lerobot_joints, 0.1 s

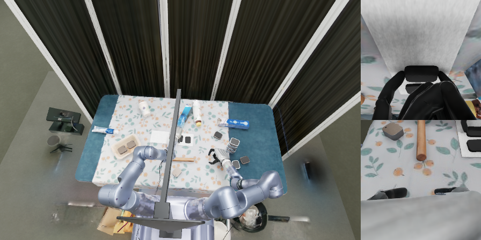R joints 25 -79 11 -92 -70 43 0, 351 -208 48, -7 76 -64, 100 5 -5, 44, tips -14 90 125, -25 127 141, -30 80 93, -38 85 71, -52 85 59. L joints -96 -117 3 -45 -20 47 44, 502 3 13, -1 -50 -87, 100 -4 1, 50, tips 23 87 123, 42 130 138, 34 78 80, 43 82 63, 56 84 49. Camera -140 -34 1329, 52 3 -86, 7 -100 1
{"right_j1.pos": 24.8, "right_j2.pos": -79.1, "right_j3.pos": 11.5, "right_j4.pos": -92.1, "right_j5.pos": -69.6, "right_j6.pos": 42.6, "right_j7.pos": 0.3, "right_grip.pos": 44, "right_thumb_x.pos": -13.5, "right_thumb_y.pos": 90.2, "right_thumb_z.pos": 124.7, "right_index_x.pos": -25.4, "right_index_y.pos": 126.5, "right_index_z.pos": 141.1, "right_middle_x.pos": -29.5, "right_middle_y.pos": 79.9, "right_middle_z.pos": 93.5, "right_ring_x.pos": -37.7, "right_ring_y.pos": 84.9, "right_ring_z.pos": 71.2, "right_little_x.pos": -51.9, "right_little_y.pos": 84.8, "right_little_z.pos": 58.7, "left_j1.pos": -95.6, "left_j2.pos": -117.2, "left_j3.pos": 3.0, "left_j4.pos": -45.0, "left_j5.pos": -19.7, "left_j6.pos": 46.6, "left_j7.pos": 44.1, "left_grip.pos": 50, "left_thumb_x.pos": 23.3, "left_thumb_y.pos": 87.5, "left_thumb_z.pos": 123.1, "left_index_x.pos": 41.7, "left_index_y.pos": 130.5, "left_index_z.pos": 137.6, "left_middle_x.pos": 34.1, "left_middle_y.pos": 78.2, "left_middle_z.pos": 80.1, "left_ring_x.pos": 43.4, "left_ring_y.pos": 81.6, "left_ring_z.pos": 63.4, "left_little_x.pos": 56.1, "left_little_y.pos": 83.6, "left_little_z.pos": 48.6}

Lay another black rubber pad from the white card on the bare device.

{"right_j1.pos": 24.8, "right_j2.pos": -79.1, "right_j3.pos": 11.5, "right_j4.pos": -92.1, "right_j5.pos": -69.6, "right_j6.pos": 42.6, "right_j7.pos": 0.3, "right_grip.pos": 42, "right_thumb_x.pos": -13.6, "right_thumb_y.pos": 90.0, "right_thumb_z.pos": 125.0, "right_index_x.pos": -25.3, "right_index_y.pos": 126.8, "right_index_z.pos": 141.1, "right_middle_x.pos": -29.5, "right_middle_y.pos": 79.9, "right_middle_z.pos": 93.5, "right_ring_x.pos": -37.7, "right_ring_y.pos": 84.9, "right_ring_z.pos": 71.2, "right_little_x.pos": -51.9, "right_little_y.pos": 84.8, "right_little_z.pos": 58.7, "left_j1.pos": -95.7, "left_j2.pos": -117.3, "left_j3.pos": 2.8, "left_j4.pos": -44.9, "left_j5.pos": -20.4, "left_j6.pos": 46.4, "left_j7.pos": 44.6, "left_grip.pos": 39, "left_thumb_x.pos": 23.3, "left_thumb_y.pos": 87.4, "left_thumb_z.pos": 123.2, "left_index_x.pos": 41.7, "left_index_y.pos": 131.1, "left_index_z.pos": 137.7, "left_middle_x.pos": 34.1, "left_middle_y.pos": 78.2, "left_middle_z.pos": 80.1, "left_ring_x.pos": 43.3, "left_ring_y.pos": 81.6, "left_ring_z.pos": 63.3, "left_little_x.pos": 56.1, "left_little_y.pos": 83.6, "left_little_z.pos": 48.6}
